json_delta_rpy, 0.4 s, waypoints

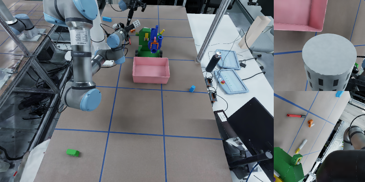R 282 -110 381, 17 94 -31, -46 35 81, 36. L 293 -74 408, -26 -68 -69, 17 -73 66, 55. Camera 420 -1132 1012, -3 57 -82, 100 5 0

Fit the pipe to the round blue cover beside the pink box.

{"right": {"position": {"x": -0.2, "y": 0.1, "z": 0.0}, "rotation": {"roll": 0.0, "pitch": -0.1, "yaw": 0.0}, "grip": 0.00}, "left": {"position": {"x": 6.0, "y": -20.9, "z": -25.1}, "rotation": {"roll": 0.5, "pitch": 0.5, "yaw": 2.0}, "grip": 0.64}}
